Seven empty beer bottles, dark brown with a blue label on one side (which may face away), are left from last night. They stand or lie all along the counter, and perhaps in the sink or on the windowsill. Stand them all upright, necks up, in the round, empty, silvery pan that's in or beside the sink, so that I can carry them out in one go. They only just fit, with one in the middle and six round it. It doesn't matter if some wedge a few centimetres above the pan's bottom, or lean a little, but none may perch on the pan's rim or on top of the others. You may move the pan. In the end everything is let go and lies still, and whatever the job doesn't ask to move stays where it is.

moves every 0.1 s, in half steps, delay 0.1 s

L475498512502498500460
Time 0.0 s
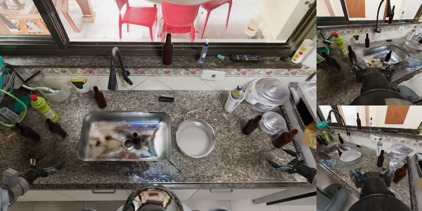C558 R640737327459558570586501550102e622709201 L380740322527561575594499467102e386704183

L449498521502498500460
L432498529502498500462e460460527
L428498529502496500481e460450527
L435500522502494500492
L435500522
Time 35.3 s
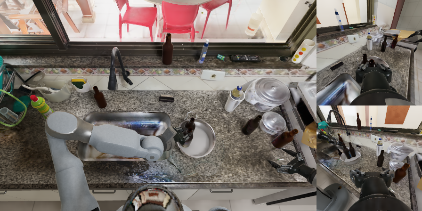C558 R640737327459558570586501550102e622709201 L544743358564556553563502422026e410666326

L498504500
hold
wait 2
L500500500498500500516
L500500498498500500516
L500500500500500498514
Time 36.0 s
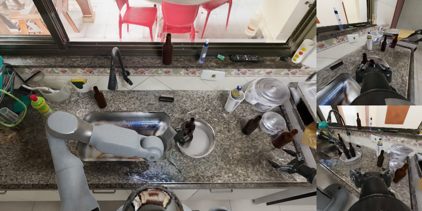C558 R640737327459558570586501550102e622709201 L544743358564556553563502422036e410666326

L500502498500500500505
L500504498
L500504496
hold
L483476493
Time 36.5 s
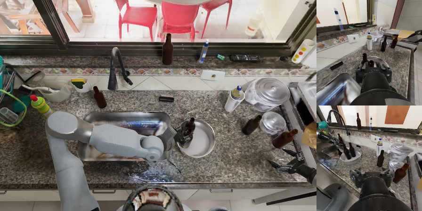C558 R640737327459558570586501550102e622709201 L544743358564556553563502422040e408665325

L467450488
L454438497502496498500
L446452502
L442464506500496500500
L439476514500494498500
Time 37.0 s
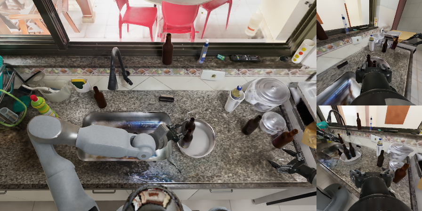C558 R640737327459558570586501550102e622709201 L532732359562556555565502424040e397661318

L437486518502494498500
L433494523502494500500
L435496522502494500515
L434500527500492500515
L436502528500492500511
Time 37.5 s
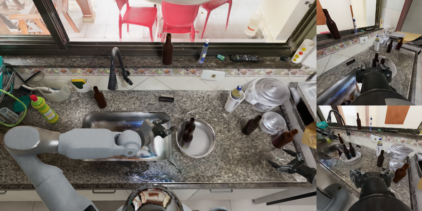C558 R640737327459558570586501550102e622709201 L515731364559556558570501428052e383662307

L436500530502494500500e453522457
L434504529502494500500e453526455
L434504529500492500500
L434504531500492500500
L432502535502492500500
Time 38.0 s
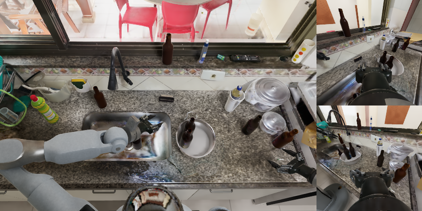C558 R640737327459558570586501550102e622709201 L500731371556555562574501432055e373667296

L432502535502492500500
L432502533502492500500
L430502533502492498500
L432502533502492498500
L430502535502492500500
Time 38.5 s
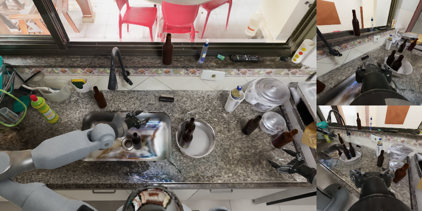C558 R640737327459558570586501550102e622709201 L483732378553554566578501437055e365671285

L430502535502492500500
L430502535500490500500
L430502533500490500500
L430500533502492500500
L428504533502492500500
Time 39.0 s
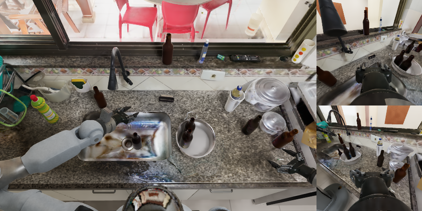C558 R640737327459558570586501550102e622709201 L467733385548554569582500442055e361674276

L428504535502492500500
L428504535502492500500
L428502533500492502500
L428502533500490502500
L426500535502490500500
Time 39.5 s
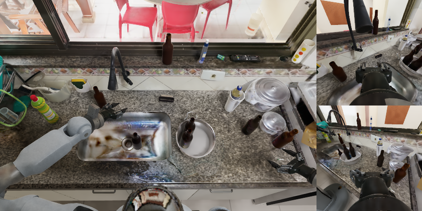C558 R640737327459558570586501550102e622709201 L450734393544553572585501448055e359677270

L428504533502492500500
L426504533502492500500
L426502533502492500500
L426502533502490500500
L428502533502490500500
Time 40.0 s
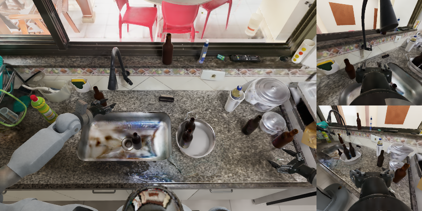C558 R640737327459558570586501550102e622709201 L433735400539552576589501454055e358679266

L428504533502492500500
L426506533500492500500
L424508533500492500500
L428506535502492500500
L434508533500492502500
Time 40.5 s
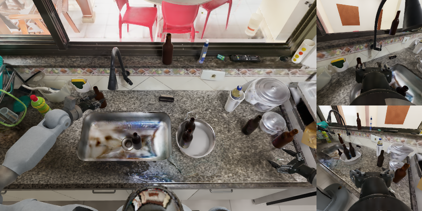C558 R640737327459558570586501550102e622709201 L417736408535551578591500459055e357679266

L455506521
L469508520500496500500
L474512524
L478512524500496500500
L477508520
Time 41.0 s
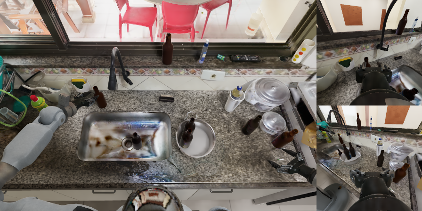C558 R640737327459558570586501550102e622709201 L409737413532551579593500462055e358678269

L483508515
L485508513
L489506511
L491504509500498500500
L493504509
